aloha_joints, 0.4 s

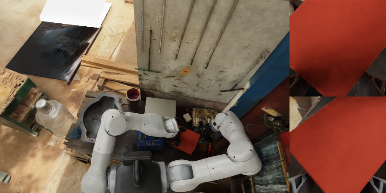R joints -97 34 61 -98 51 -39 65, 254 -381 186, -15 51 -85, 96 27 -1, 49. L joints 143 107 -153 -92 -140 38 10, 261 -243 193, 6 -33 -94, -98 -18 0, 57. Camera -99 -34 1329, 52 -1 -86, -4 -100 -1
[2.493, 1.871, -2.670, -1.606, -2.451, 0.662, 0.175, 0.71, -1.700, 0.599, 1.062, -1.711, 0.898, -0.687, 1.141, 0.62]

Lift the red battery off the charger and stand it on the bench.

[2.587, 1.882, -2.692, -1.574, -2.404, 0.627, 0.219, 0.58, -1.699, 0.503, 1.085, -1.705, 0.845, -0.672, 1.119, 0.47]
